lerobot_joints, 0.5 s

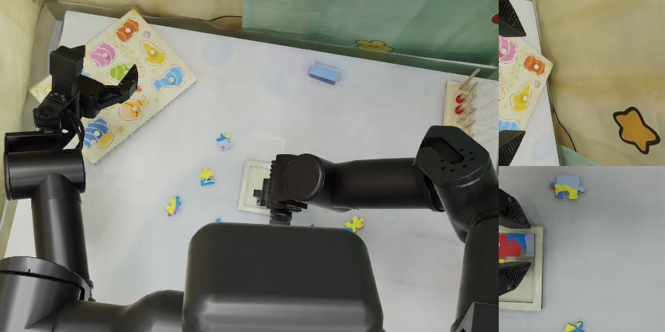R joints -59 -13 124 -79 37 2 49, 240 -27 21, 0 0 -100, 1 100 0, 41. L joints 5 6 19 -90 -10 21 -35, 474 341 147, 78 -19 -60, -24 -97 0, 103. Camera 107 19 1331, 15 2 -99, 13 -99 0
{"right_j1.pos": -58.7, "right_j2.pos": -13.5, "right_j3.pos": 123.9, "right_j4.pos": -79.2, "right_j5.pos": 36.7, "right_j6.pos": 1.5, "right_j7.pos": 48.9, "right_grip.pos": 40, "left_j1.pos": 5.4, "left_j2.pos": 6.3, "left_j3.pos": 18.7, "left_j4.pos": -89.8, "left_j5.pos": -10.3, "left_j6.pos": 21.1, "left_j7.pos": -34.9, "left_grip.pos": 100}

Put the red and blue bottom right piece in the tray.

{"right_j1.pos": -57.3, "right_j2.pos": -13.9, "right_j3.pos": 122.2, "right_j4.pos": -78.6, "right_j5.pos": 38.1, "right_j6.pos": 1.0, "right_j7.pos": 49.6, "right_grip.pos": 33, "left_j1.pos": 5.4, "left_j2.pos": 6.3, "left_j3.pos": 18.7, "left_j4.pos": -89.8, "left_j5.pos": -10.3, "left_j6.pos": 21.1, "left_j7.pos": -34.9, "left_grip.pos": 100}
